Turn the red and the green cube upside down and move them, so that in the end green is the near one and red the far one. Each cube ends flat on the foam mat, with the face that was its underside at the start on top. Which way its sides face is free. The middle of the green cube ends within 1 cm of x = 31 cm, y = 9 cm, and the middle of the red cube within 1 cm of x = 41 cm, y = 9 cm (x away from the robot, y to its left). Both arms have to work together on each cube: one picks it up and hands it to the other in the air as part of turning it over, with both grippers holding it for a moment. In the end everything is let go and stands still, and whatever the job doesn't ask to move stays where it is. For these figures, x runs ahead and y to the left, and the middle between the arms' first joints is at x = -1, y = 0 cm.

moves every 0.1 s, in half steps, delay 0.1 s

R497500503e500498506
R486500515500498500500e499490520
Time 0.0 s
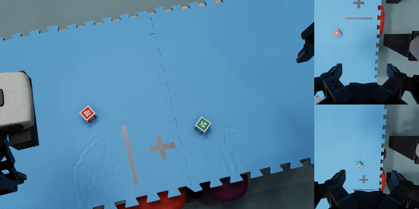C571 R566635302498600500523501403085e594551189 L445637274502600498523498403085e472551160

R467502533500494500500e498480545
R447506550500492500500e495470575
R429512564498490499500e488466594
R415520571499488498500e478468608
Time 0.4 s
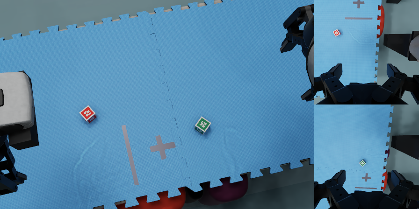C571 R557636311498600500529501404085e592547200 L445637274502600498523498403085e472551160

R397530576499486498500e466474621
R380544578501484498500e456484629
R365556574501484498500e440496633
R352574566501484498500e425510633
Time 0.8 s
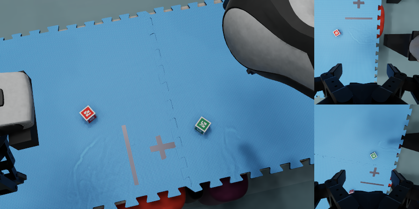C571 R532645326499600500540500408085e583544225 L445637274502600498523498403085e472551160

R341590553500482500500e412526630
R336604539500482500500e400542618
R335616522501482498500e394556604
R337626505501482498500e386570588
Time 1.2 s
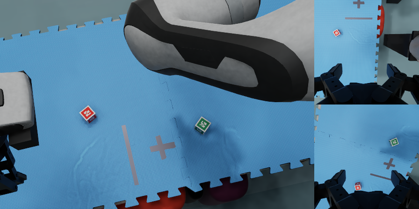C571 R498667333500600500552500415085e564552249 L445637274502600498523498403085e472551160

R347634491501484498500e390580572
R365634479500486500500e397584553
R377628465500486500500e403586537
R395618458502486501500e416582521
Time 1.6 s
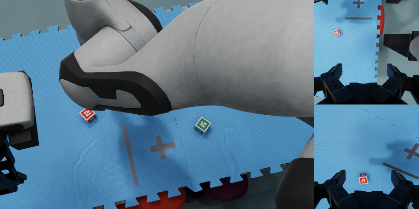C571 R468696327500600499562499422085e543568261 L445637274502600498523498403085e472551160

R416604459502490501500e430574513
R439586465500492500500e447564507
R458564472501494498500e462548502
R475534485e479528501
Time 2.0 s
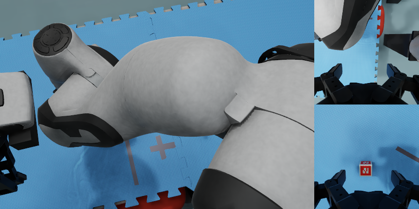C571 R454715319500600499568499426085e531580263 L445637274502600498523498403085e472551160

R490510497e492510500
R501498504
R503500505
hold
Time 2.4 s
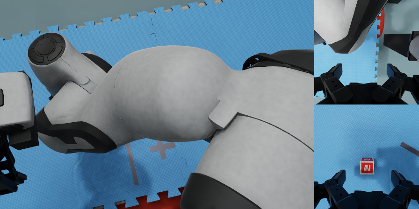C571 R453716318500600500568500426085e529583263 L445637274502600498523498403085e472551160

hold
hold
R498518501500498500475
R495536503500498500475
R495544503499500502479
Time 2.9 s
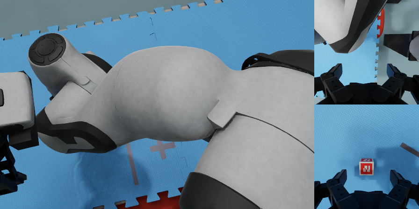C571 R453719318501600500568499427071e528585264 L445637274502600498523498403085e472551160

R495536503499500502489
R497522503
R495518503
R498518501
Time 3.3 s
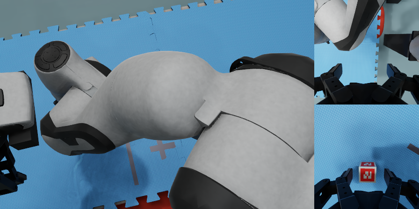C571 R453725319501600500568499427060e526589265 L445637274502600498523498403085e472551160

R498512499
R498508501500500500492
R498510501500500500492
R498516501500500500495
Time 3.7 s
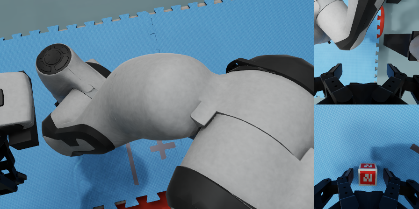C571 R453728319501600500568499427052e526591266 L445637274502600498523498403085e472551160

R498514499
R498508501501500502460
R498502501502500501460
R500502500500500500460
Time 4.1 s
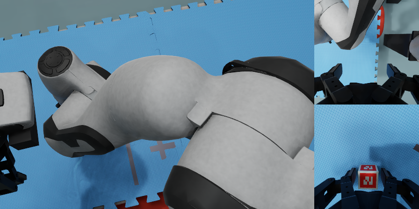C571 R453730319500600500568500427037e525592266 L445637274502600498523498403085e472551160

R500502500500500500463
R499502502500500500470
R499502502500500500470
R499502502500500500470
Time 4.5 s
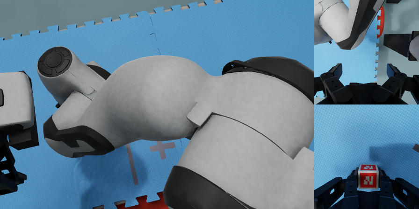C571 R453730319500600500568499427030e526592267 L445637274502600498523498403085e472551161

R500488500496502507490 L509510504496494493475
R502474501494504513490 L516520508491490487475
R516450494491506520490 L531538516487486480479
R531436485488506522490 L539544523487482478487
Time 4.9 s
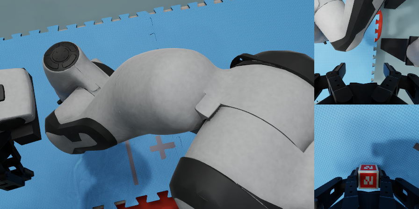C571 R453725319493600497566502425030e530588268 L448641275511599493530490405064e470549166

R527446484489504518490 L534536519490486483500
R535456484489504518490 L530534520490486483500
R539460479488506522490 L538538520487482478500
R536466483491504518490 L531534516488488482500
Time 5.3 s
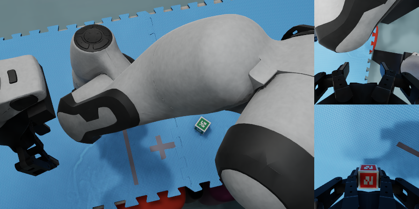C571 R460715316478597489562505422030e541578272 L456649278527595487539477411060e467545177

R543464485491504518490 L530536520490486485500
R539464477488506524490 L538532522487480478500
R536472481491504518490 L529530514490488483500
R545472487491504518490 L526534519490488483500
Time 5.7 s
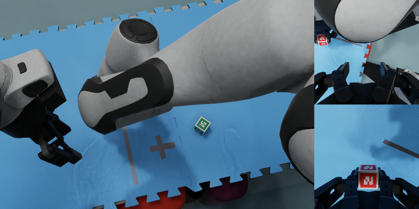C571 R469709314465592484558508419030e555572276 L462658281540590482544464418060e463543190

R535470476488506524490 L538528520487480478500
R555464473486508529490 L544544520483478471500
R569466481487508527490 L541548525482478473500
R551468478487508527490 L541536525484478473500
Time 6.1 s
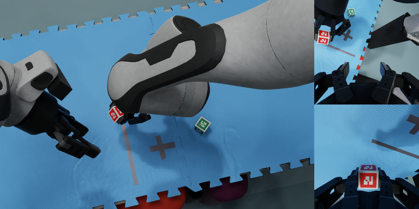C571 R479702311449583478552510415030e573569279 L471665285558579480548447430060e460544204

R542472474486506529490 L540532521484478473500
R545476477486506529490 L538532520484478473500
R547474479484508529490 L538532520485478471500
R544474481487508527490 L536528520485478471500
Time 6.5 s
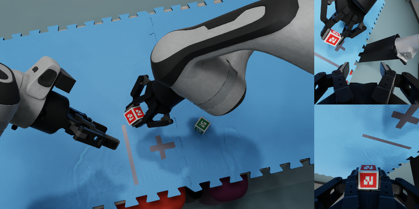C571 R488697307432568473545510411030e594571282 L479672289575563483547430446060e457547218

R539474477487506527490 L534526519484478473500
R537478479487508527490 L534522519484478473500
R536478483487508527490 L535520517485478471500
R533478484487508527490 L531520516483478471500
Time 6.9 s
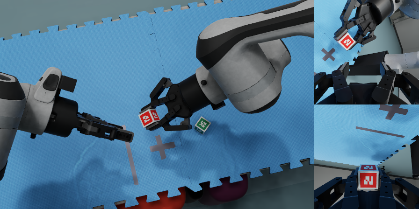C571 R497693304418550472537509408030e612576282 L486677292589545490539415463060e454552230

R530478481487506527490 L529520516484478473500
R527480484487508527490 L529514516484478473500
R527482484485508527490 L529510514484478473500
R523482485487508527490 L526510511484478473500
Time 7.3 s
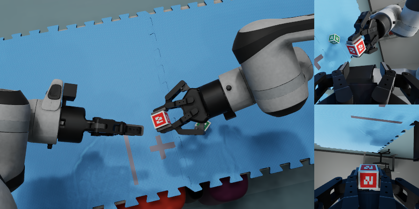C571 R502688302408530473530506405030e627584279 L492680295597526501525405480060e451558240

R518482488488506524490 L520510511486480476500
R511488490492504514490 L514504508490486483500
R506490491494502513490 L511502507491488485500
R503488490492502514490 L513498507490486485500
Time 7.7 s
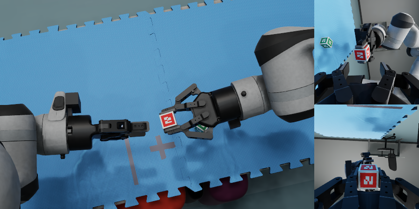C571 R505685300404516475526503403030e635590277 L495681296599513511513401491060e448563246

R506486491491504520490 L515502504490484483500
R507494496495504511490 L510504503494492490500
R503492495496502509490 L509500504496494491500
R496486493494502509490 L509498506493490488500
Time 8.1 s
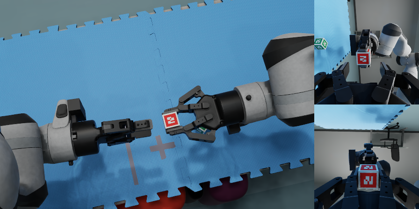C571 R506683300403505478523501403030e639595276 L498681297598505518505400497060e447566248

R495486495493502511490 L512502503493490488500
R501496498498502506490 L506504500497496495500
L501498504
R499498496 L499498504
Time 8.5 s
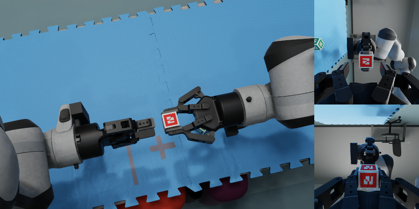C571 R506682299402500479521500402030e640597276 L499681297598500522500400500060e446567250

R499498496
R499500496
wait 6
L514500504
L529498508
